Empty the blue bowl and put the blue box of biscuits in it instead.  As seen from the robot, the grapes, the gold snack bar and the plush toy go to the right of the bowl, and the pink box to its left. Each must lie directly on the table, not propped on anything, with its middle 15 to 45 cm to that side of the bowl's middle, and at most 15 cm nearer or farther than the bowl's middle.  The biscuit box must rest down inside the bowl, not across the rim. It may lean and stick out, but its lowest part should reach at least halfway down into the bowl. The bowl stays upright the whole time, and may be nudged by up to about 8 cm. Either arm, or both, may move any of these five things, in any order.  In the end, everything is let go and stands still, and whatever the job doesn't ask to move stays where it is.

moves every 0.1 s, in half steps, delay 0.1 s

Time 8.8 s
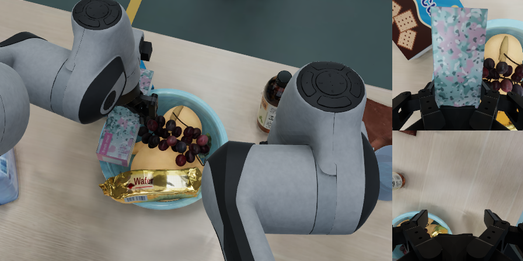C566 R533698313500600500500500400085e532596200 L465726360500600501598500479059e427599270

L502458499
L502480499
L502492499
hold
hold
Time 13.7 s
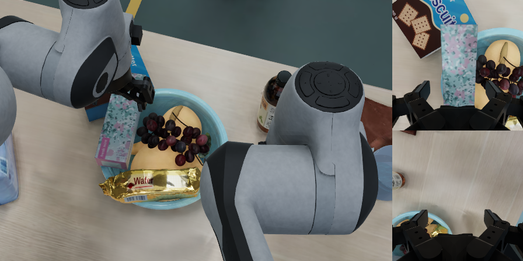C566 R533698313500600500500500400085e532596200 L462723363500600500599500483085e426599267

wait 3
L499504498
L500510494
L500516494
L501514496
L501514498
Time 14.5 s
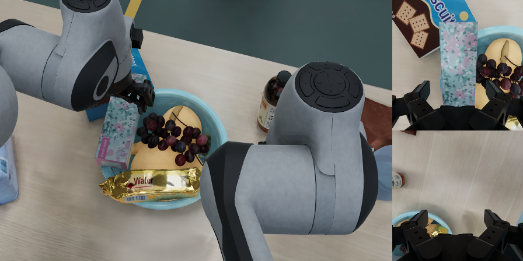C566 R533698313500600500500500400085e532596200 L462725362500600500599500483085e426599268

L501514496
L503516495
L503514495
L501514498
L501514498
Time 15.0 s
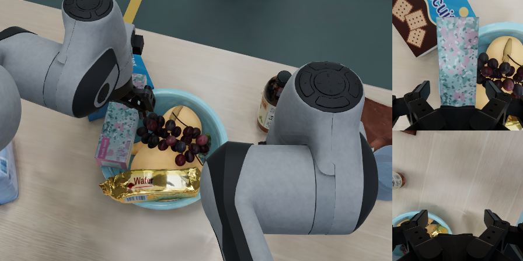C566 R533698313500600500500500400085e532596200 L462727361500600500599500483085e426599269

L501518498
L502514499
L502514499
L500514500
L500516500
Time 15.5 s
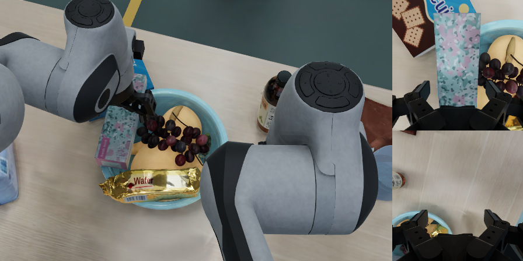C566 R533698313500600500500500400085e532596200 L462731360500600500599500483085e427600271

L501516502
L501514502
L501516502
L500516500
L502514499
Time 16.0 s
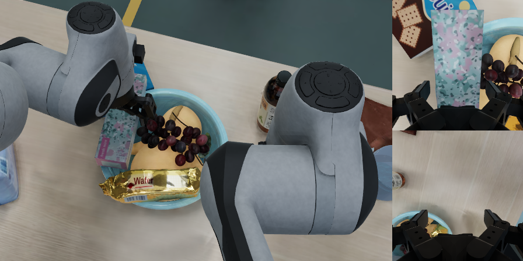C566 R533698313500600500500500400085e532596200 L462735361500600500599500483085e427601274

L502508499
hold
hold
hold
L500502500500498500460
L500502500500498500460
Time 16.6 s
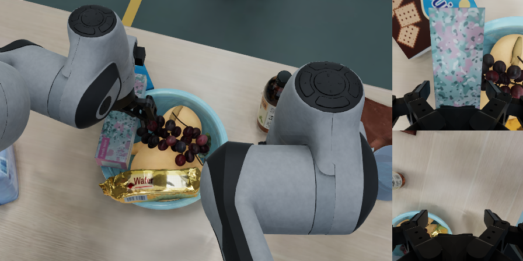C566 R533698313500600500500500400085e532596200 L462736360500600500599500484081e427601275

L500502500500500500460
L501500502500500500460
L500500500500500500460
L500502500500500500460
L500502500500500500460
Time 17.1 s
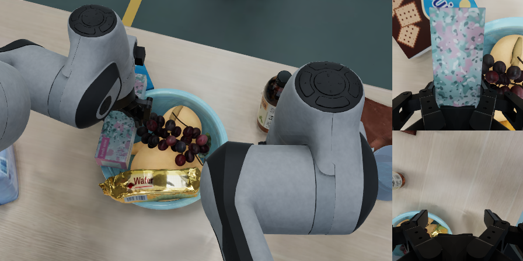C566 R533698313500600500500500400085e532596200 L462735361500600500599500484057e427601275

L500502500500500500460
L500502500500500500460
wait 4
L500484500
L500468500
L500444500
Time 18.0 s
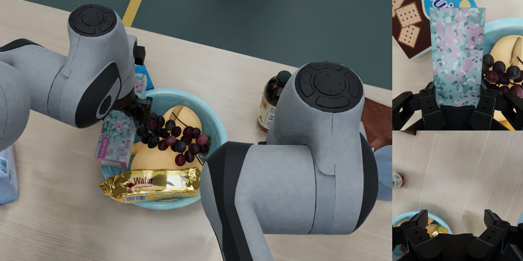C566 R533698313500600500500500400085e532596200 L462733361500600500599500484056e427600272

L501434498
L501444498
L501458498
L502482499
L502494499
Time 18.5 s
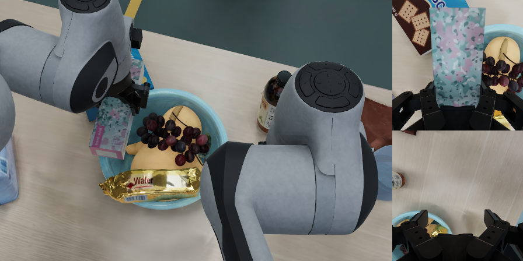C566 R533698313500600500500500400085e532596200 L462721361500600500599500484056e426598265

hold
hold
hold
hold
L486478495
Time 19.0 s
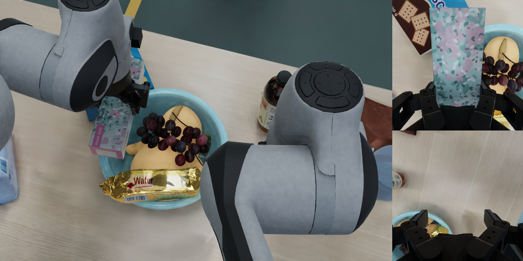C566 R533698313500600500500500400085e532596200 L462721361500600500599500484056e426598264

L473458491
L448472483
L436502478
L440526479
R485508504 L448532485502496499490
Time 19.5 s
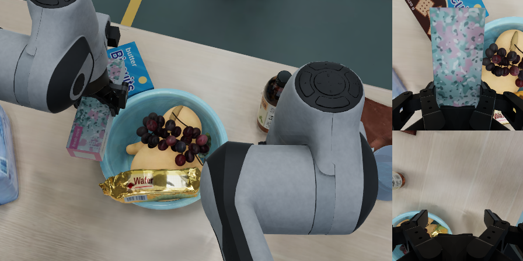C566 R533698313500600500500500400085e532596200 L450718357500600499599500484056e424596258

R469516508 L455534485502494499490
R459522511 L450546483500494500490
R479514508 L466530490
R472514512 L469524494502490499490
R452522515 L462526492502480499490
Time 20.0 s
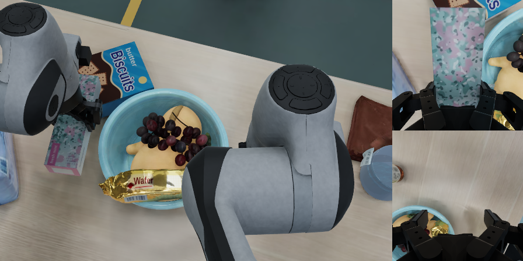C566 R526702315500600500500500400085e532596204 L440726354500600500600500491056e422596258

R431534519 L443540482500476500490
R456524514 L462528490500486500490
R467518515 L476524494501486502490
R455520516 L473530493501480502490
R432532518 L455546487501478502490
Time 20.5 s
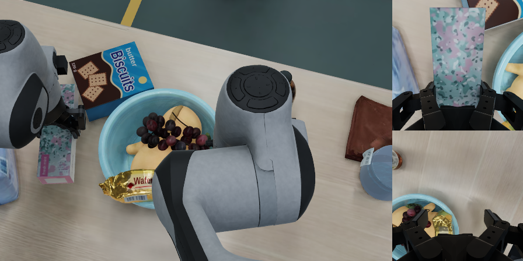C566 R512708318499600500500500400085e531596211 L430734351500600500600500510056e421597261

R454524514 L464534491502486499490
R465520516 L487536497500488500490
R455522516 L502546501500484500490
R432534518 L501564502500482500490
R454524514 L499546502502488501490
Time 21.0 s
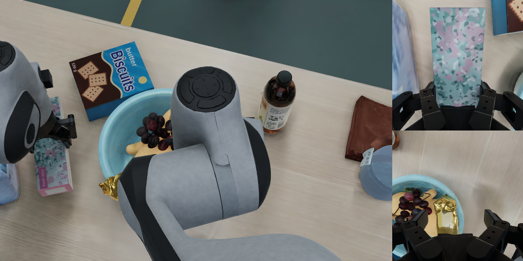C566 R497716322499600500500500400085e530598220 L425747349501600500597499525056e420599269

R465518516 L496526501
R463516516 L498520501
R452524515 L499528498
R462522512 L500526500
R478512510 L499514502
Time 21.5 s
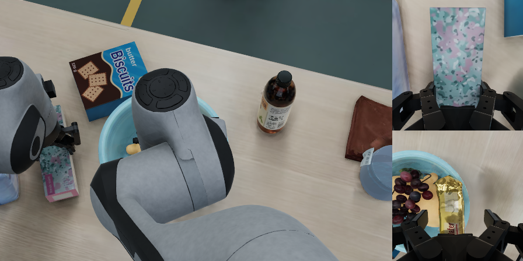C566 R487722325500600500500500400085e528600229 L425754349500600500596500527056e419601277

R479508508 L499504504500500500530
R481508507 L501502502500500500530
R486508508 L500502500500502500530
R487506506 L500502500500502500521
R487506506 L500502500500500500513
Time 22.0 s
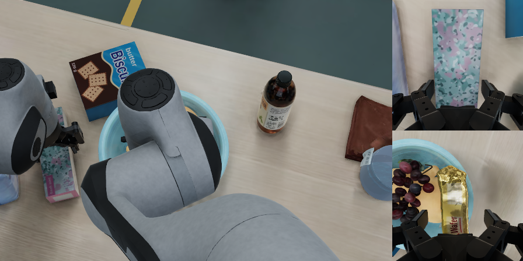C566 R483723326500600500500500400085e527602233 L425754350500600501597500526081e419602279

R485506506
R485508506 L500504500
R491504505
R497502503
hold
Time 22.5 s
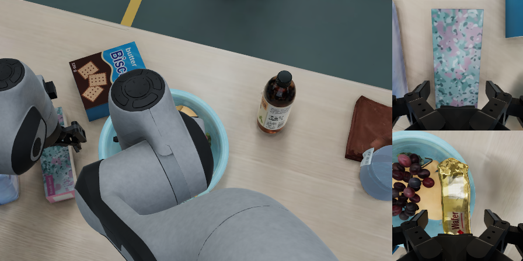C566 R481724326500600500500500400085e527602235 L425754349500600501596500526085e419602279

hold
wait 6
R498504499500498500500
R498510499
R496516499500496500500
R496514501
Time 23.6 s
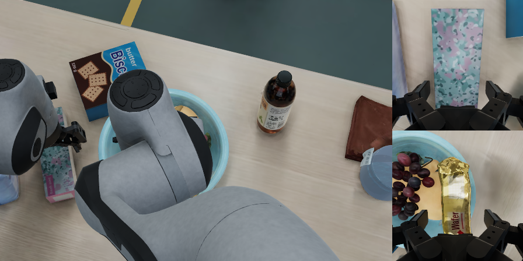C566 R480726327500600500502500400085e527603236 L425754350500600501596500526085e419602279

R496514501500496500500
R496512501
R494514502501496502500
R494514502
R496514499
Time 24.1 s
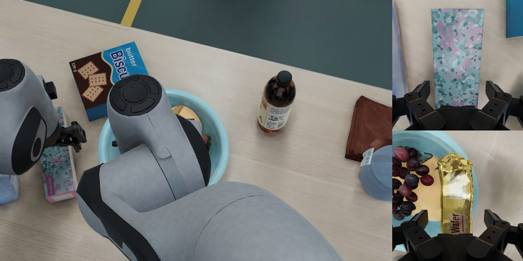C566 R479730327499600500504500400085e527604238 L425754350500600501596500526085e419602279

R498514499
R498514499
R500514500
R500514500
R500514500
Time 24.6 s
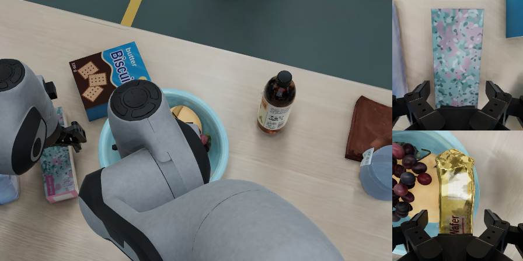C566 R479733327499600500505500400085e526605241 L425754350500600501596500526085e419602279

R500516500
R500514500
R500514500
R500514500
R500516500
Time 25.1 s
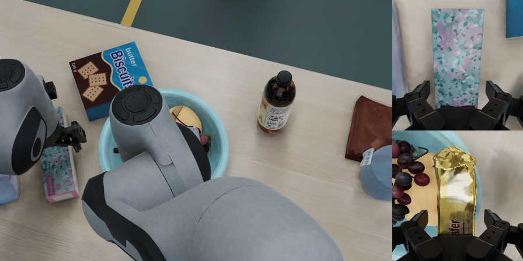C566 R479737327499600500505500400085e526606243 L425754350500600501596500526085e419602279

R500516500
R500508500
hold
hold
hold
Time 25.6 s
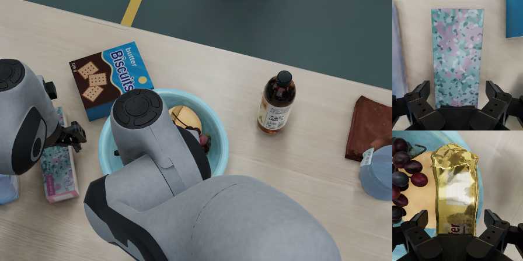C566 R479738327499600500505500400085e526607244 L425754350500600501596500526085e419602279

hold
hold
hold
hold
R500500500500498500460
R500500500500498500460
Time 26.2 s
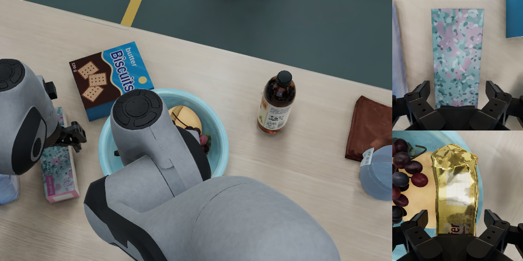C566 R479738327499600500505500400081e526607244 L425754350500600501596500526085e419602279

R500500500500500500460
R500500500500500500460
R500500500500500500460
R500500500500500500460
R500500500500500500460
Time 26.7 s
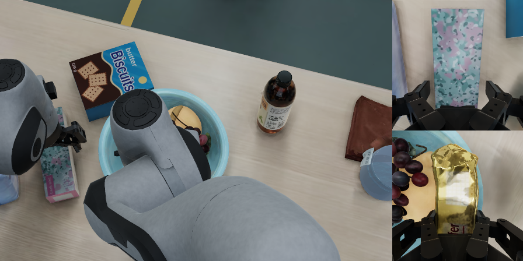C566 R479738327499600500505500400046e526607244 L425754350500600501596500526085e419602279

R500502500500500500460
R502502499500500500460
R500502500500500500460
hold
hold
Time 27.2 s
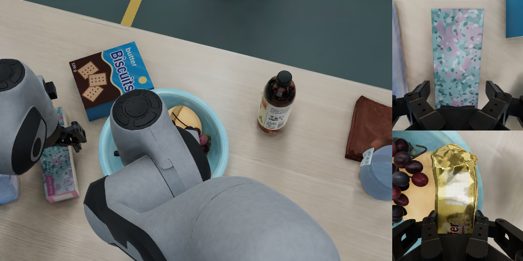C566 R479738327499600500505500400044e526606242 L425754350500600501596500526085e419602279

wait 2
R500484500
R500466500
R502440499
R499428498
R499440498
R499458498
R500482500
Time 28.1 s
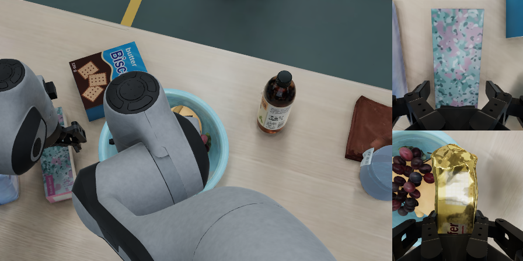C566 R479724327500600501505501400044e527603235 L425754350500600501596500526085e419602279

R500492500
hold
hold
R498496501
R498496501
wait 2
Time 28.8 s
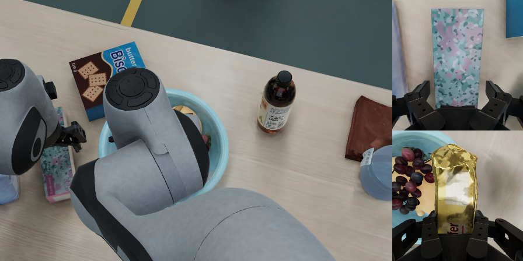C566 R479723327499600500505500400044e527602235 L425754350500600501596500526085e419602279

hold
hold
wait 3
R517498495500508500490 L500480500
R534498489500516500490 L499460498
R557496480499524498490 L501434498
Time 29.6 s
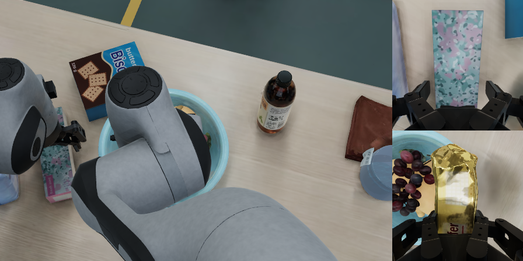C566 R482723326499600500499500400044e527602233 L425751350500600501596500526085e419601276

R563494479500528500490 L503426495
R550496484502522499490 L503444495
R552496484502522499490 L503448495
R556498479502528499490 L503442495
R553496482502524499490 L503442497
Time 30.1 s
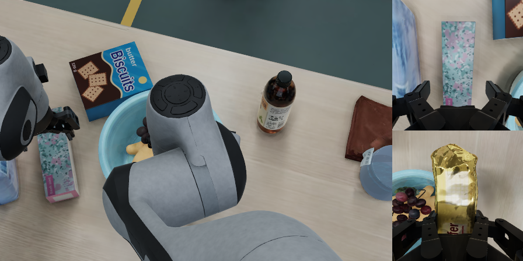C566 R497722321500600499474499403044e529599225 L425735350500600501596500527085e420597262

R554494483502524499490 L501454496
R553496482501530502490 L503472497
R555496481500524500490 L501478498
R557496480502522499490 L501484498
R553496482502528499490 L503496497
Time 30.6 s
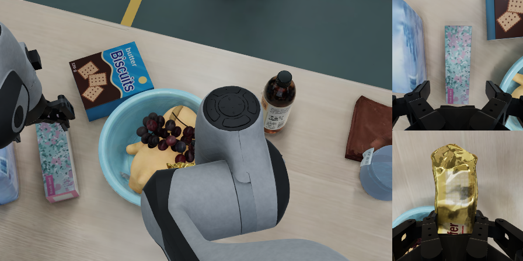C566 R511721317500600500453500412044e531597218 L425727350500600501596500527085e420596254

R554496483502524499490 L503502497
R555502483500526500490
R555508481500534500490
R541508485500520500490
R532516489502520499490
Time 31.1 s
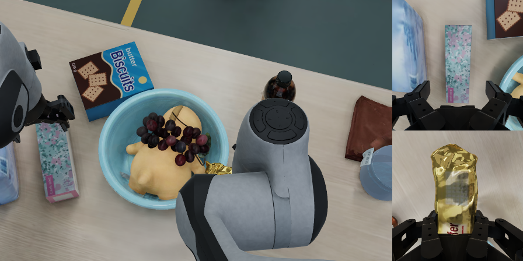C566 R526721312500600499432499426044e533596214 L425727350500600501596500527085e420596253

R528528490502534499490
R534554489502538499490
R528566495502538499490
R508572500501534498490
R502570501501530498490
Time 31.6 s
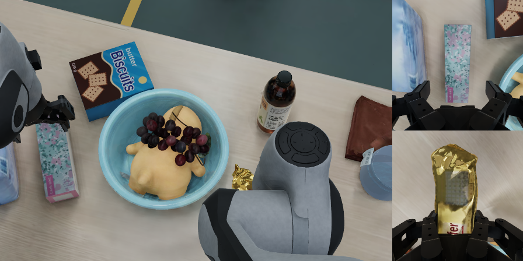C566 R531734310499600500412499453044e534597220 L425727349500600501596500526085e420596253

R501554502502522499490
R501548502502520499490
R501544502502520499490
R501546502499516498490
R502540501500514500490
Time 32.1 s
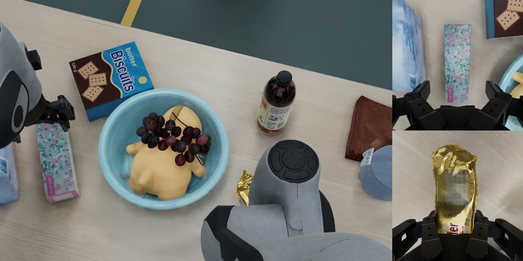C566 R531748310499600500404499471044e537601231 L425727349500600501596500526085e420596253

R503526503502506499490
R501520502
R500518500
R500518500
R501516502
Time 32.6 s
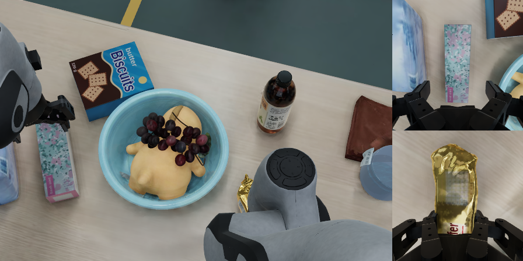C566 R532754310499600500404499473044e538603238 L425727349500600501596500526085e420596253

R501514502
R501514502
R500510500
R500506500499500498526
R501502502499500498526
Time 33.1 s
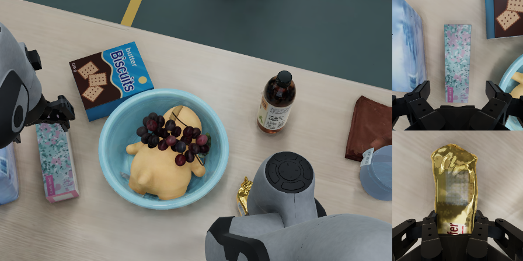C566 R532757310499600500404499473044e539605241 L425727349500600501596500526085e420596253

R501502502499500498526
R500502500502500499519
R499502498500500500511
hold
hold
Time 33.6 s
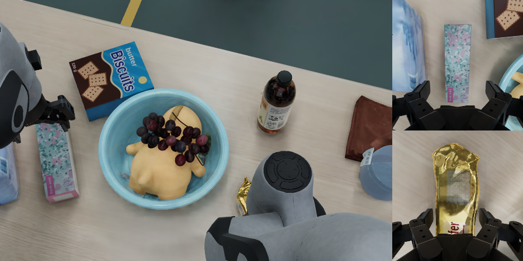C566 R532757311500600500404500473070e538604239 L425727349500600501596500526085e420596253

hold
R500474500
R500448500
R499408498500490500515
R500392494500480500515
R494392502500472500511
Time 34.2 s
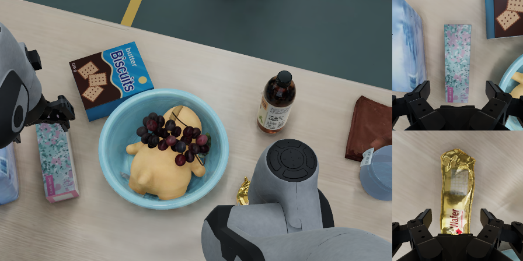C566 R531740311500600500406500466082e536600229 L425727349500600501596500526085e420596253

R486400510500466500500
R466442528498470501500
R453476540498474501500
R452498544500476500500
R457500547500480500500
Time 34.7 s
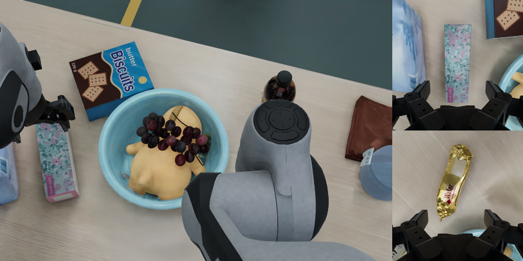C566 R522726318499600500419500441085e533598221 L425727349500600501596500526085e420596253

R457498547500480500500
R449506549499480498500
R468508534499488498500
R472504533499488498500
R463502539500482500500
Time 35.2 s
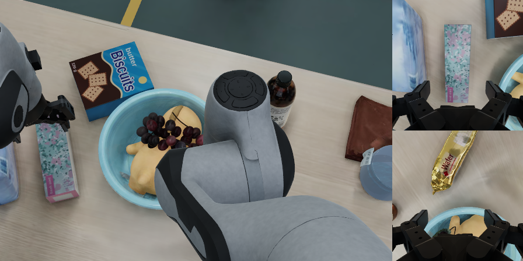C566 R512727329500600500429500429085e533601232 L425727349500600501596500526085e420596253

R446504552500480500500
R466506534499488498500
R472504535499488498500
R463502539499482498500
R446506552500480500500
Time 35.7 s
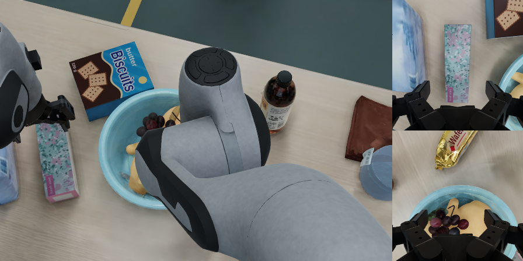C566 R500728339499600500442500418085e532605241 L425727349500600501596500526085e420596253

R466506536499488498500
R475504530499488498500
R471502531501486498500
R462502535502486499500
R474504528500490500500
